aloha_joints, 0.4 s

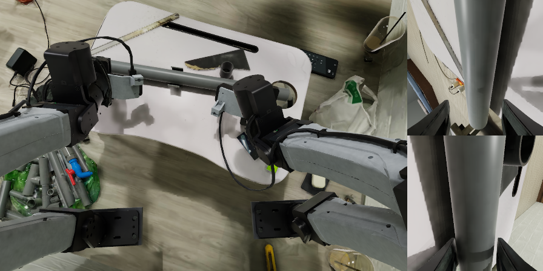R joints 28 87 21 17 30 -62, 308 -159 26, 73 -16 -66, 65 -12 75, 40. L joints -7 89 29 18 -12 94, 368 220 51, 74 11 -66, -67 15 -73, 50. Camera 74 -4 569, 22 -3 -97, -4 -100 2
[-0.126, 1.550, 0.506, 0.309, -0.208, 1.640, 0.51, 0.494, 1.522, 0.371, 0.291, 0.516, -1.074, 0.40]

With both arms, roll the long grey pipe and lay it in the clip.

[-0.113, 1.359, 0.483, 0.130, -0.193, 1.644, 0.59, 0.568, 1.333, 0.400, -0.005, 0.536, -0.984, 0.60]
